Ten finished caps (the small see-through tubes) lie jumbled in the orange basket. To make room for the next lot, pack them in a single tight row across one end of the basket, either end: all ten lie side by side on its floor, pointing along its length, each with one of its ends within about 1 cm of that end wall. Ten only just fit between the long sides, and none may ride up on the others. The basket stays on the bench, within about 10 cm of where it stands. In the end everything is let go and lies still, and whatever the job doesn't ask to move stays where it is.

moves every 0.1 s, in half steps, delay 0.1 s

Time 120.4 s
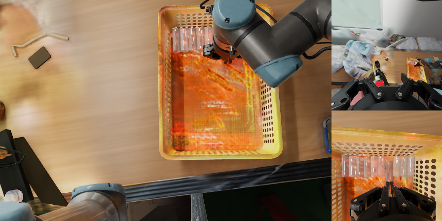C578 R512723319500600500600500503008 L377550242496588547599496516087

R499500531
R500502525
R500502521
R499502513
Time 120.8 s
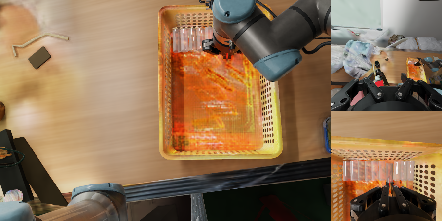C578 R511723323500600500600500503008 L377550242496588547599496516087

R500502509
R501496503
R501492498
R502480496498500499540
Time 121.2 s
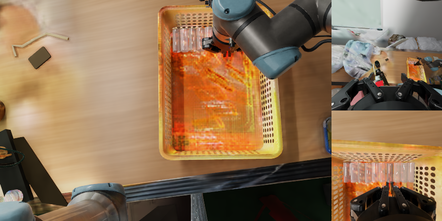C578 R511723324500600500600500503008 L377550242496588547599496516087

R501468494500500500540
R501458494500500500540
R499454493500500500540
R498462495500500500540
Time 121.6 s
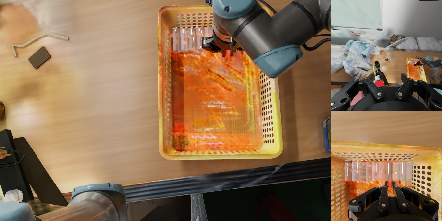C578 R512720323500600500600500503023 L377550242496588547599496516087

R497474496500500500529
R499484497500500500514
R498490499500500500512
R500494500502500501509
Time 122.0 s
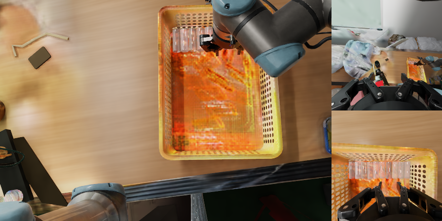C578 R511717322500600499600500503054 L377550242496588547599496516087

R500494500
R500496500
hold
hold
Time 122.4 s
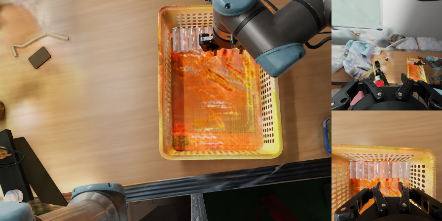C578 R511716323500600500600500503061 L377550242496588547599496516087

hold
R475460479
R433380436
R415340410
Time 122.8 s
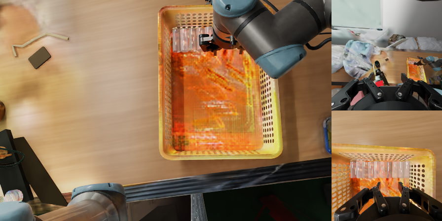C578 R511715322500600500600500503061 L377550242496588547599496516087

R425356420
R449396440
R474440465
R486470483
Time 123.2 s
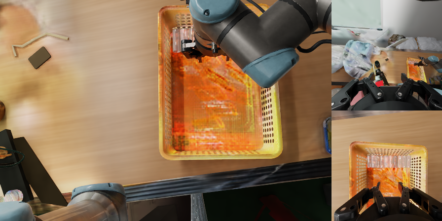C578 R502698313500600500600500503061 L377550242496588547599496516087

R494488494
hold
R503508506
R505512507
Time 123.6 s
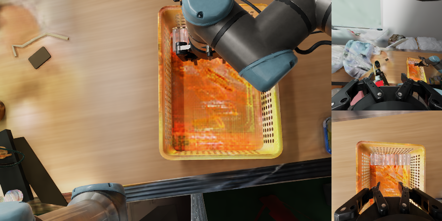C578 R500694310500600500600500503061 L377550242496588547599496516087

R505512507
R505512507
R505510503
R504506502
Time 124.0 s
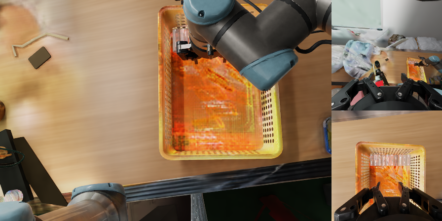C578 R500695311500600500600500503061 L377550242496588547599496516087

hold
hold
hold
R497498496
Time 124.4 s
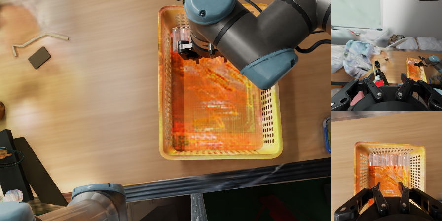C578 R501696311500600500600500503061 L377550242496588547599496516087

R499498497
R499498497
hold
hold
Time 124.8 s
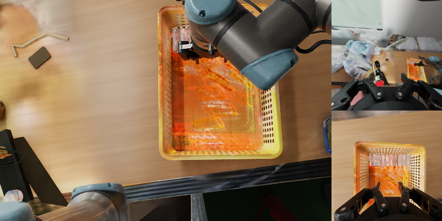C578 R501696311500600500600500503061 L377550242496588547599496516087

hold
hold
hold
hold
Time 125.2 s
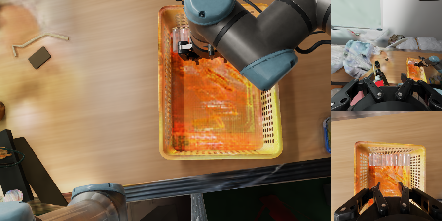C578 R501696311500600500600500503061 L377550242496588547599496516087

hold
hold
hold
hold
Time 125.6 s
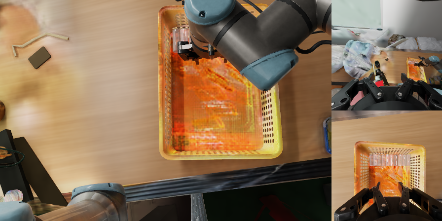C578 R501695311500600500600500503061 L377550242496588547599496516087

done
